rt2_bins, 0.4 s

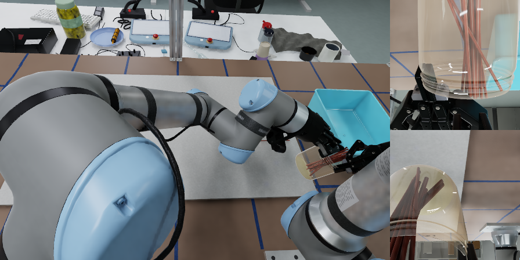R 291 -451 169, -1 86 -50, -100 -1 0, 4. L 336 -436 219, -10 -86 -51, 99 -11 0, 18. Camera 4 2 711, 61 -9 -79, -5 -100 7

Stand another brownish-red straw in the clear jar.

0 128 128 128 128 128 128 255 129 139 136 173 123 127 204
